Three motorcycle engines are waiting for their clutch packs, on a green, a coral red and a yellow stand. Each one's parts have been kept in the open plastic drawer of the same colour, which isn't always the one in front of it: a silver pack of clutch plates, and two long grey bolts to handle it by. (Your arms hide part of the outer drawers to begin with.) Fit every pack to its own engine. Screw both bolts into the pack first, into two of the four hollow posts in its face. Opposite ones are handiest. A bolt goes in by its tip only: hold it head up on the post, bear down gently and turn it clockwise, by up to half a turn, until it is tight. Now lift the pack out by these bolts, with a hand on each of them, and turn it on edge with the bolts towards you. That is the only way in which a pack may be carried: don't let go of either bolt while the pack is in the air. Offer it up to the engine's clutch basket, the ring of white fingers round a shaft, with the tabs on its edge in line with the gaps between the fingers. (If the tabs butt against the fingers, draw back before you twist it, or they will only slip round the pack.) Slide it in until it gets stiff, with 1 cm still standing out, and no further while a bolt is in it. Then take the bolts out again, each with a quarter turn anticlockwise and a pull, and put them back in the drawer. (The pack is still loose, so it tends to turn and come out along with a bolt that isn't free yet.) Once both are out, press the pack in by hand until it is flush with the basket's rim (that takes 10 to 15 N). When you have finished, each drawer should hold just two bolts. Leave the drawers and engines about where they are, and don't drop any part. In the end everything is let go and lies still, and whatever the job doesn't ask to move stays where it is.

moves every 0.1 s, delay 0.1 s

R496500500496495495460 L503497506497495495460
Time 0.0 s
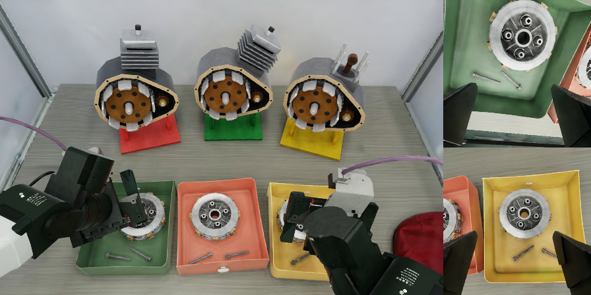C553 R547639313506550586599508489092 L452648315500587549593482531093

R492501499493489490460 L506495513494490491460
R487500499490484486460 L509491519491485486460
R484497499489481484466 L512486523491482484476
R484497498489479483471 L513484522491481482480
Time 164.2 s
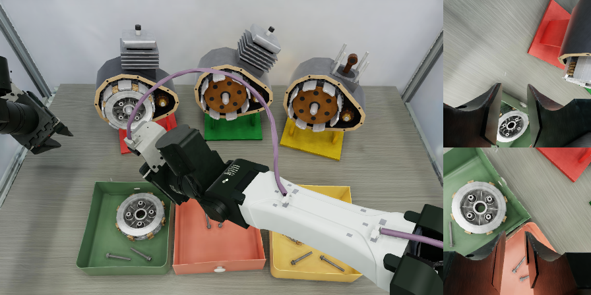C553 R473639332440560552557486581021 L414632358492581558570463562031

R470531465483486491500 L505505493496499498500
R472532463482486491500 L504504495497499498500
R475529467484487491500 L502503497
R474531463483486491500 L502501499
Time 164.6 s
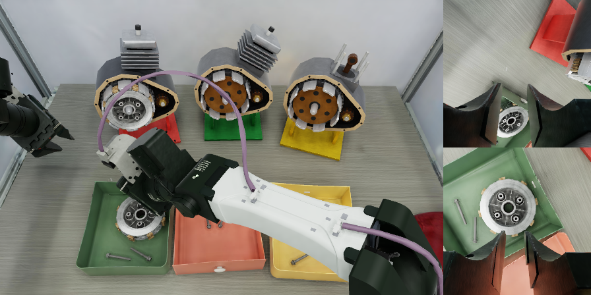C553 R463644325438569536545494589021 L414633357494583555568464563031

R475533460482486490500
R478529464484487491500
R478531461483486490500
R480531460483485489500
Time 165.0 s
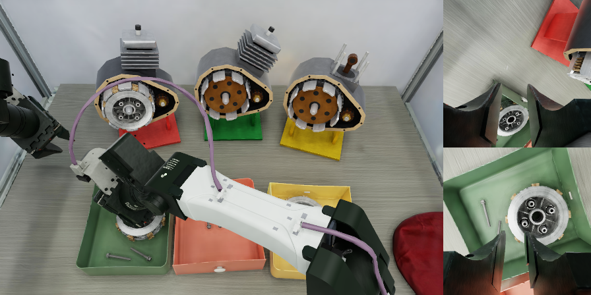C553 R453649316439577518533505594021 L414634356494584554568464564031

R485526467485487491500
R489529467486488490500
R495530469487489490500
R495525474490491492500
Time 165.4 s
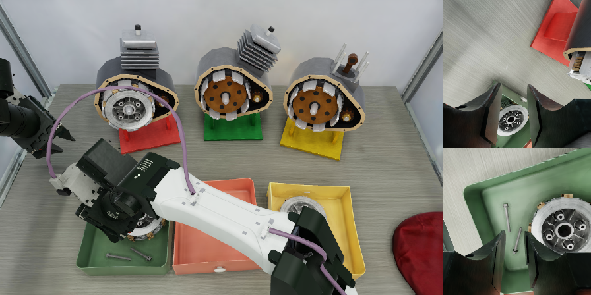C553 R446653311441580504525514596021 L415634356494584554568464564031

R498528478492492493500
R502529481493494493500
R500526486495495495500
R498524489496496496500
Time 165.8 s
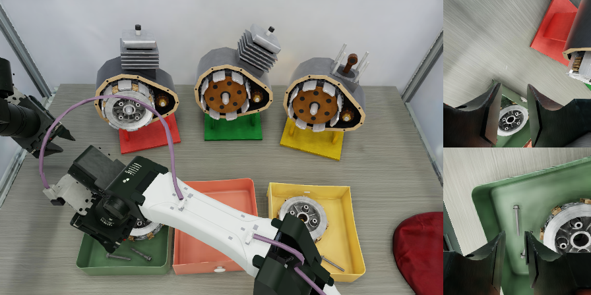C553 R445657308443582498522517596021 L415633356494584554568464564031

R497522489497496497500
R496521489497496498500
R496522489497496498500
R496522490497496498500
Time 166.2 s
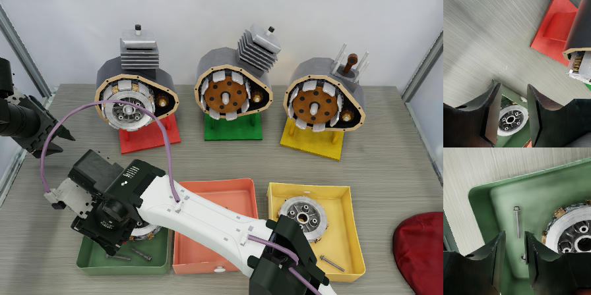C553 R444659307444583497522518596021 L415633356494584554568464564031

R496522491498496498500
R497520492498496498500
R496516492498497499500
R496514492499497499500
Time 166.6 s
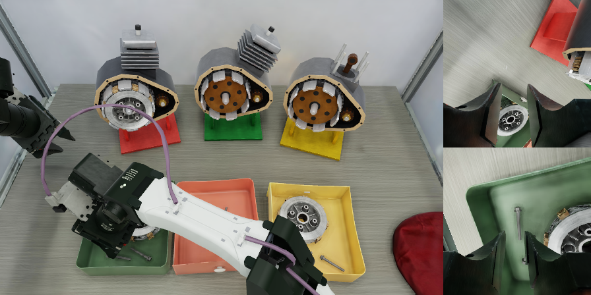C553 R444661306446584496521519596021 L415633356494584554568464564031

R496514493499497499500
R497513493499497499500
R498510495
R499504499
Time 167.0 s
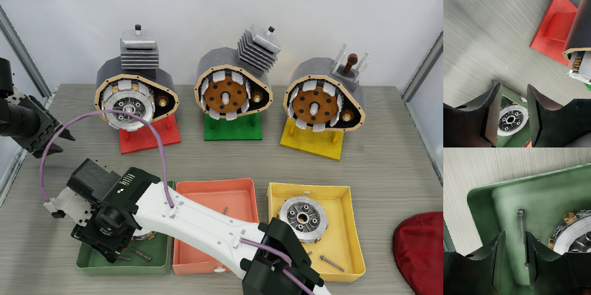C553 R443665304447584493519520596021 L415633356494584554568464564031

R499498501
R499496502
R500497502
R500497502
R500497502
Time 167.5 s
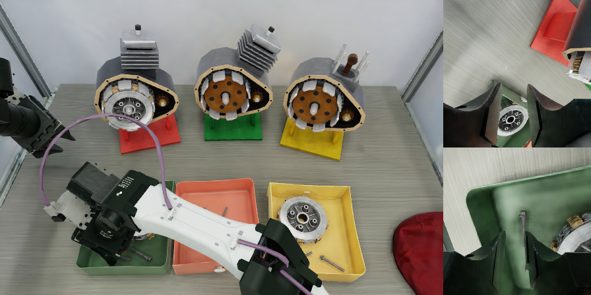C553 R443666304447584493519520596021 L415633356494584554568464564031

R501497502
R501497501
R501497501
R501497501
R501497501
R503503503
R504507504
R504508503
R504506503
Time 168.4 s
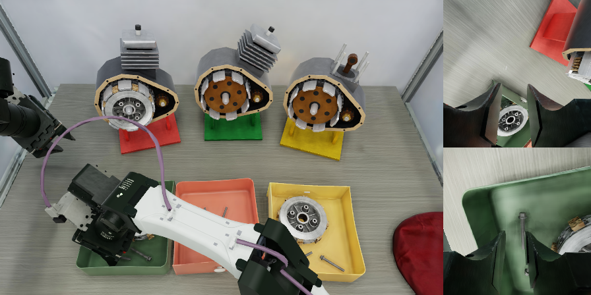C553 R444668304448585492519520596021 L415633357494584554568464564031

R502501505
R502499505501500503500
R502499505501500503500
R503502505
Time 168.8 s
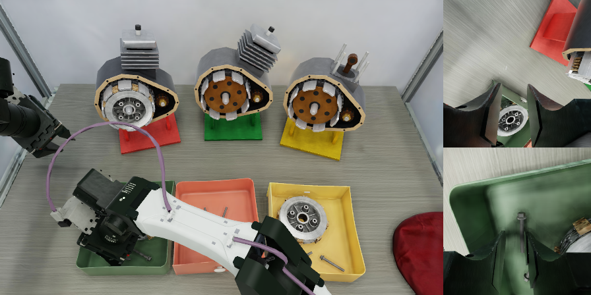C553 R444671304447584491518521596021 L415633357494584554568464564031

R504505505
R504506505
R504506505
R504506505
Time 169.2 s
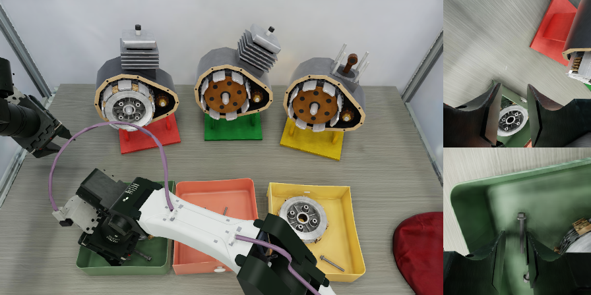C553 R444671304445583491517521596021 L415633357494584554568464564031

R505506504
R506507504
R506506504
R506506503
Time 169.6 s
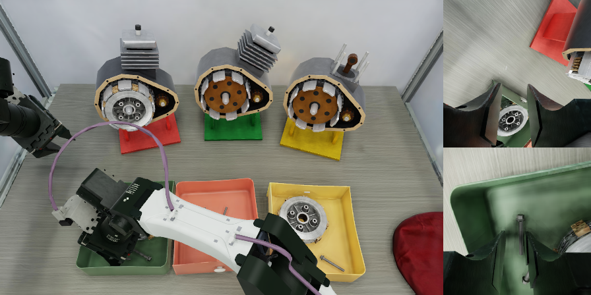C553 R444671304444583491517521596021 L415633357494584554568464564031

R506506503
R506506503
R506506503
R505506502
